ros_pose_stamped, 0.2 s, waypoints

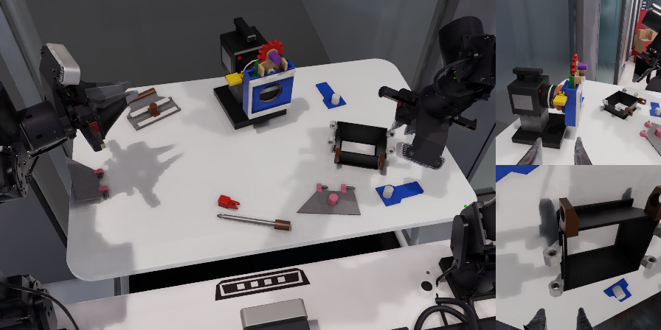R 276 -304 97, 42 17 -89, 33 88 33, 17. L 306 154 222, 41 -91 -1, -91 -41 0, 24. Camera -271 78 698, 64 -12 -76, -19 -98 0
right_pose: {position: {x: 0.2758, y: -0.3040, z: 0.0965}, orientation: {x: 0.203, y: 0.951, z: 0.132, w: 0.194}}
right_gripper: {position: 0.0174}
left_pose: {position: {x: 0.3055, y: 0.1542, z: 0.2217}, orientation: {x: 0.597, y: -0.385, z: 0.591, w: 0.383}}
left_gripper: {position: 0.0238}

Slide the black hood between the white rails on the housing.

right_pose: {position: {x: 0.2783, y: -0.3035, z: 0.0793}, orientation: {x: 0.216, y: 0.949, z: 0.151, w: 0.175}}
right_gripper: {position: 0.0162}
left_pose: {position: {x: 0.3058, y: 0.1546, z: 0.2215}, orientation: {x: 0.597, y: -0.384, z: 0.591, w: 0.383}}
left_gripper: {position: 0.0233}
